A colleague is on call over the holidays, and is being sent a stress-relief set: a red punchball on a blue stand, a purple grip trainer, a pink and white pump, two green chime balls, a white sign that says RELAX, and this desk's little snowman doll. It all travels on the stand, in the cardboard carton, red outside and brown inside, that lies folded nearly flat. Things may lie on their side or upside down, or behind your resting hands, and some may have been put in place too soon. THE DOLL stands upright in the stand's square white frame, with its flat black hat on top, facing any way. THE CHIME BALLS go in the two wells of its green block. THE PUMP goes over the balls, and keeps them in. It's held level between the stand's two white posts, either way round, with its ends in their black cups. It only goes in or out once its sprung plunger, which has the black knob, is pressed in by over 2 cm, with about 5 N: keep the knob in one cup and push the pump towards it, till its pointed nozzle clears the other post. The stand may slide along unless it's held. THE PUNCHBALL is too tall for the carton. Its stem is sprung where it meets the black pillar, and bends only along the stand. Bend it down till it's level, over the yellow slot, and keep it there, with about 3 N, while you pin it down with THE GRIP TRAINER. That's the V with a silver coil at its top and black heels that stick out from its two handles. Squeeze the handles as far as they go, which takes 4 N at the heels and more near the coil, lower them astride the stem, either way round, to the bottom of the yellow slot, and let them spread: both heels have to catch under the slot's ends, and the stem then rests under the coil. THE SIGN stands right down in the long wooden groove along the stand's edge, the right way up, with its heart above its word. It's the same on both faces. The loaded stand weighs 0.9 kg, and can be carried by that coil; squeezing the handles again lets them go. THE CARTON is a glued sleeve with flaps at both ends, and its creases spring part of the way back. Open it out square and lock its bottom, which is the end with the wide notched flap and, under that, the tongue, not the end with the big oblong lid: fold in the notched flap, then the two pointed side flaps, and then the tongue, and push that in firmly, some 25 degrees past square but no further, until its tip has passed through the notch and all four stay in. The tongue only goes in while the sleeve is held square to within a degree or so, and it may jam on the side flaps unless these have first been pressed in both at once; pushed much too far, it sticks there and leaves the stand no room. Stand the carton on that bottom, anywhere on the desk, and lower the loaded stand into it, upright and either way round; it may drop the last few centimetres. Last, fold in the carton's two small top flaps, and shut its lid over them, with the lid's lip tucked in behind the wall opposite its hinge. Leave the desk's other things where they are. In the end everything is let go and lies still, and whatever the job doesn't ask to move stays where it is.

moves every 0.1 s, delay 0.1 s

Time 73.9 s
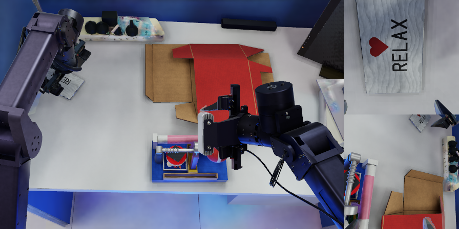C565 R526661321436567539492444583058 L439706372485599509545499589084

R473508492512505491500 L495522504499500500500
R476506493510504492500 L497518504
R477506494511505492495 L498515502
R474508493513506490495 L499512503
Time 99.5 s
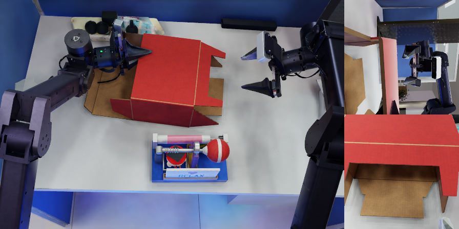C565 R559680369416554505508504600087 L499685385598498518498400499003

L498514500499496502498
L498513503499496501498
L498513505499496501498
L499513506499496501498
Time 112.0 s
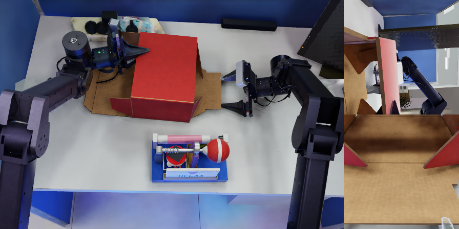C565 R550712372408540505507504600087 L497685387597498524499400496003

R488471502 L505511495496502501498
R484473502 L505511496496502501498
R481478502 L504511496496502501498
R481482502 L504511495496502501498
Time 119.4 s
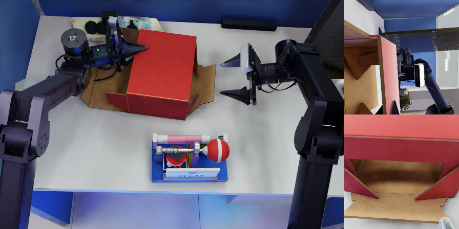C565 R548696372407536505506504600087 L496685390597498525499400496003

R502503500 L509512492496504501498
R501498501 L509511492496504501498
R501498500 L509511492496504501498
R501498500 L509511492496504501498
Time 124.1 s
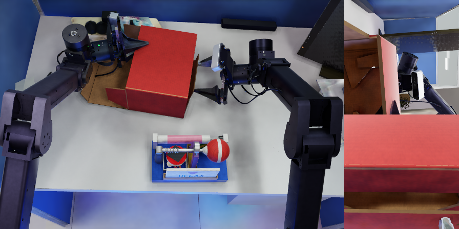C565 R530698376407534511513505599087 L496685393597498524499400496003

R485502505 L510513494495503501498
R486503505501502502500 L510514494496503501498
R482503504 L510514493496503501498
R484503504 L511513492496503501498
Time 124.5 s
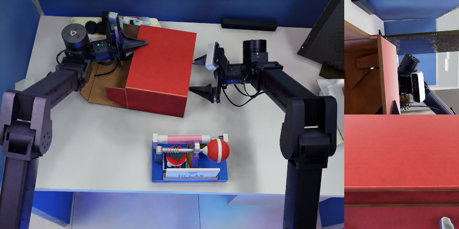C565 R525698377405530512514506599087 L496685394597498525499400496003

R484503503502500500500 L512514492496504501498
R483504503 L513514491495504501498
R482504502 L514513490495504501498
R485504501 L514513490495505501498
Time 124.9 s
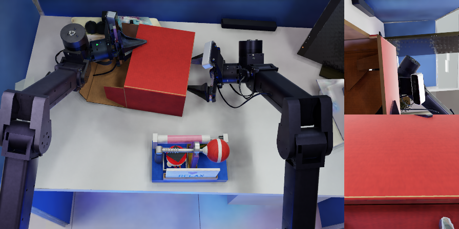C565 R521699378405529512514505599087 L495685394597498526499400496003

R489502501501500500500 L514514490495505501498
R487502501 L515514490495505501498
R485502501502500501500 L515513489496505501498
R485502501 L515513489495505501498
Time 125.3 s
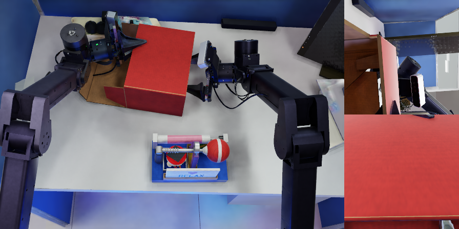C565 R519699378405527513515506599087 L495685394597498526499400496003

R487502500 L515514489495505501498
R490501500 L515514489495505501498
R494502500 L515514489495505501498
R494502500 L515513489495505501498
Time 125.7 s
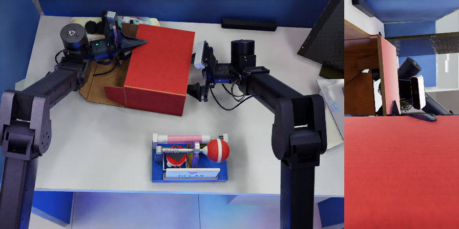C565 R518699378404527512514505599087 L495685394597498526499400496003

R494502500 L515513489495505501498
R495502500 L515514489495505502498
R494502500 L515514489495505502498
R494502500 L515514489495505501498
R495502500 L515514489495505501498
R495502500 L515514489495505501498
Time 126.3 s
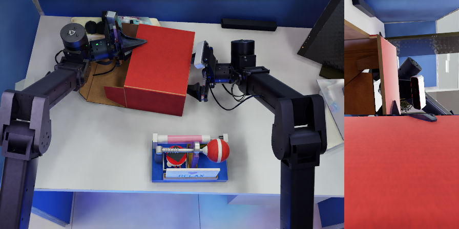C565 R518699378404527512514505599087 L495685394597498526499400496003

R494502500 L515514489495505501498
R495502500 L515513489495505501498
R495502500 L515514489495505501498
R495502500 L515514489495505501498
R495502500 L515513489495505501498
R505501499 L515514489495505501498
R515501499501500497500 L515514489495505501498
R524500498500500496500 L515513489495505501498
R532500499499501495500 L515514489495505501498
R542499502500503494500 L515514489495505501498
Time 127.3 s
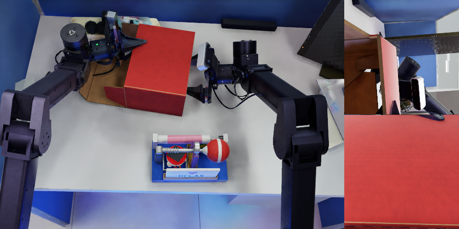C565 R521698376404527508510505599087 L495685394597498526499400496003

R546500503500504493500 L515513489495505501498
R544501503501504493500 L515514489495505501498
R539501502501504494500 L512514490496505501498
R534502502501504494500 L508513492496504501498
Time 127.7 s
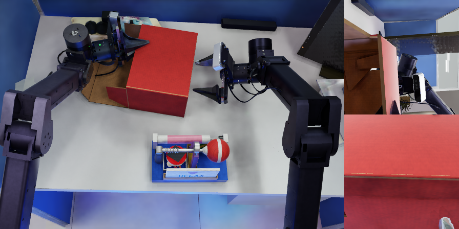C565 R532697375405531508510505599087 L497685394597498525499400496003

R531502503501504495500 L506513492496504501498
R527501504501503495500 L506513492496504501498
R525502503500503495500 L506513492496504501498
R523505502500503495500 L506513492496504501498
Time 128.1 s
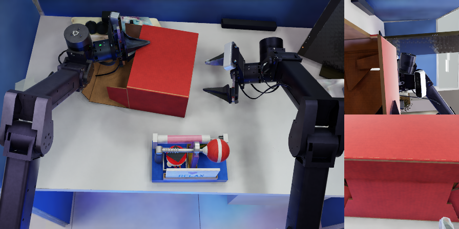C565 R538695375406532508510504599087 L497685394597498525499400496003

R522508502499503495500 L506513492496504501498
R521507503499503495500 L506513492496504501498
R522507503499504495500 L506513492496504501498
R521507503499504495500 L506513493496504501498
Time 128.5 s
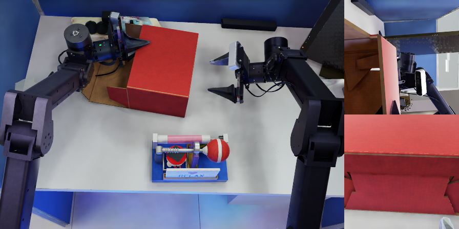C565 R540695374406533508510504599087 L497685394597498525499400496003

R519507503499503495500 L506513493496504501498
R516507503499503495500 L505513492496504501498
R514508502499503495500 L505513492496504501498
R514508503500503495500 L505513492496504501498
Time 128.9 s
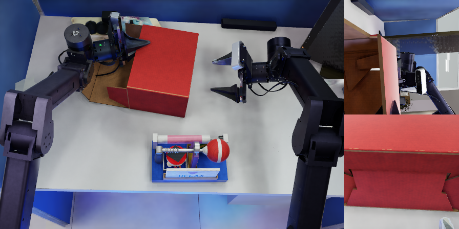C565 R542695374406533508510504599087 L498685394597498525499400496003

R514509503500503495500 L505513492496504501498
R514508503499504495500 L505513493496504501498
R511507502499503496500 L505513492496504501498
R506502502 L505513492496504501498
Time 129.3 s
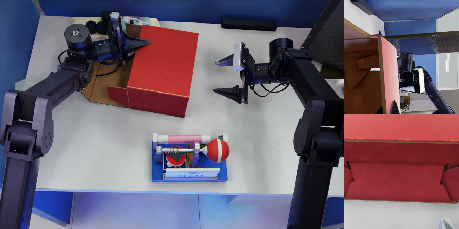C565 R544697375407536510512504599087 L498685394597498525499400496003

R503499501 L505513493496504501498
L505513492496504501498
L505513492496504501498
L505513492496504501498
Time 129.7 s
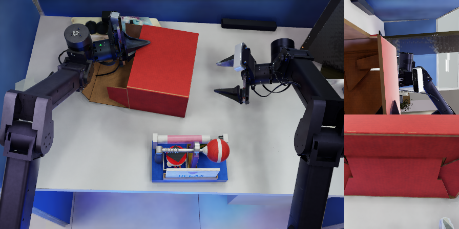C565 R545697375408537511513504599087 L498685394597498525499400496003

L505513492496504501498
L505513493496504501498
L505513492496504501498
L505513492496504501498
L505498491496503502498
L504483490497503502498
L503471490498503502498
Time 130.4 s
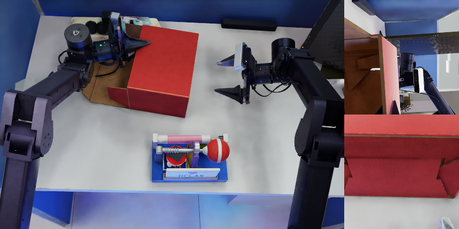C565 R545697375408537511513504599087 L498685393597500526500400498003

L501471492501503501498
L495463491506501503498
L489454488510499506498
L487448487512498507498
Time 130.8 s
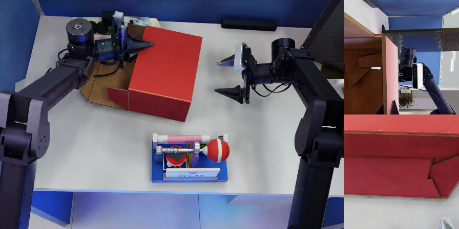C565 R545697375408537511513504599087 L499678388597507523507400497002

L485449487514497509498
L484455485514496510498
L486463486511497508498
L485462484513498509498
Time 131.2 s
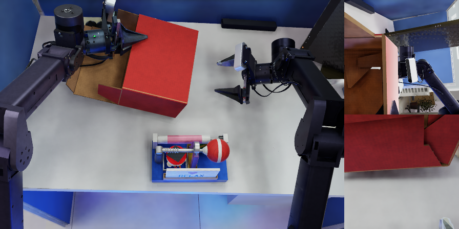C565 R545697375408537511513504599087 L495665383594516529521404483002

L483461481515498512498
L487467487511499508498
L487471486512500509498
L485475483513500512498
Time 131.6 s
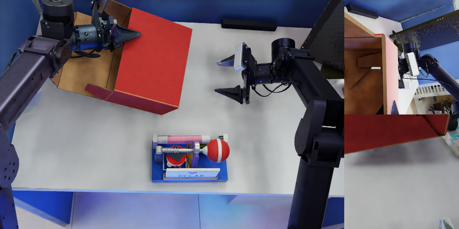C565 R545697375408537511513504599087 L492658379591524532534410472002

R488491498500499503493 L485474481514501513498
R476481497500498505493 L486476483514503512498
R472475498501498507500 L488482487511503510498
R468472496501496508492 L488483487510503510498
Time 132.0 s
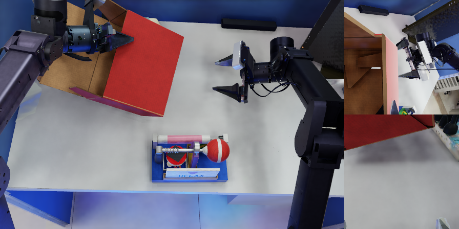C565 R542694374407535511513504599081 L487656373587537534548422460002

R470473497500497508492 L488481486511503510498
R472474497500497507495 L488481486511503509498
R471473497501497507491 L489482486511504509498
R470473496501497508492 L489482486510505509498
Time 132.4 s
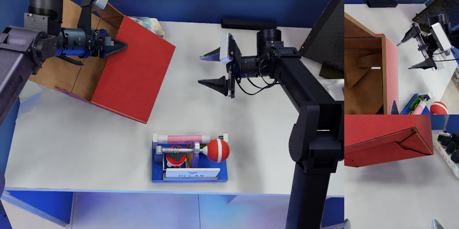C565 R531685373404529507509505599072 L484655368582547533558435451002

R471474496500497508500 L489482487510506509498
R471473496500497508492 L490483487510506509498
R471472496500497507492 L489484487509507509498
R472473497501497507495 L490483487508506508498
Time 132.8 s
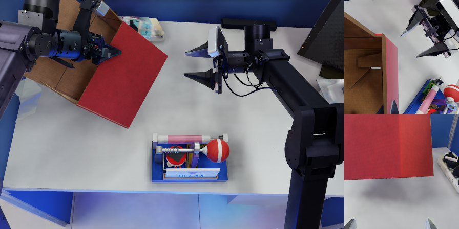C565 R519675372402520505506505600060 L480655363576557531562451439002

R471473496501497507491 L490484487508507508498
R470473496501497507492 L490486486508508509498
R472473496501497507500 L491485487508508508498
R472473496501497507492 L491488487507508508498
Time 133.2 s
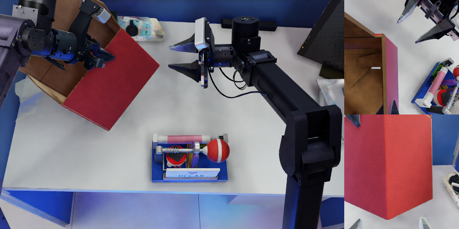C565 R507666370401512502502505600052 L476654358571566527560464429002

R472472496501497506492 L491491487507508508498
R473474497501497506495 L491492488506508508498
R472474497501498506491 L491494488506509508498
R471475498501498506492 L492496488506510507498
